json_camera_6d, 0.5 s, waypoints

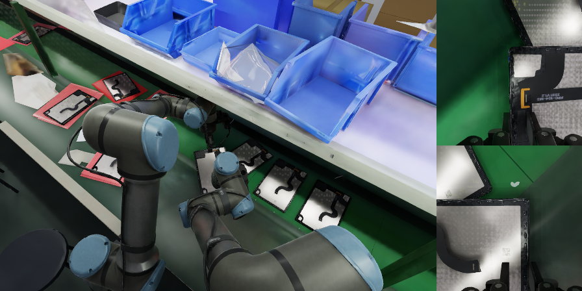R 6 184 1061, -5 43 90, 19 89 -42, 22. L -40 14 1196, 3 75 66, 20 65 -74, 19. Camera 975, 0 -62 -78
{"right": {"position": [0.006, 0.184, 1.061], "rotation": [0.981, -0.151, 0.124, 0.190, 0.890, -0.415], "gripper": 0.022}, "left": {"position": [-0.040, 0.014, 1.196], "rotation": [0.979, -0.157, 0.128, 0.200, 0.646, -0.737], "gripper": 0.019}}

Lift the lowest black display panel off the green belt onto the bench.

{"right": {"position": [-0.010, 0.204, 1.042], "rotation": [0.985, -0.135, 0.105, 0.167, 0.897, -0.410], "gripper": 0.021}, "left": {"position": [-0.050, 0.039, 1.176], "rotation": [0.985, -0.136, 0.111, 0.173, 0.645, -0.745], "gripper": 0.019}}
